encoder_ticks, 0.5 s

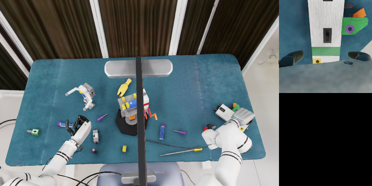R joints 49 -88 -4 -64 18 74 -44, 404 -576 67, 18 -18 -97, 67 -70 25, 87, tips -14 78 139, -24 150 149, -24 69 86, -40 74 74, -55 78 62. L joints -27 -56 -3 -124 -99 -64 -51, 391 288 257, 81 54 -24, 48 -84 -25, 49, tips -11 88 129, 3 131 152, 10 72 83, 28 75 80, 45 79 71. Camera -43 0 1238, 49 -2 -87, -6 -100 -1
2607,1046,2008,1321,2256,2891,1548,87,-14,78,139,-24,150,149,-24,69,86,-40,74,74,-55,78,62,1744,1411,2018,642,919,1322,1472,49,-11,88,129,3,131,152,10,72,83,28,75,80,45,79,71

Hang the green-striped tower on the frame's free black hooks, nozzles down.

2602,995,2008,1408,2264,2861,1528,92,-14,78,139,-24,149,150,-24,69,86,-40,74,74,-55,78,62,1744,1411,2018,642,919,1322,1472,55,-11,89,128,3,130,151,10,72,83,28,75,80,45,79,71
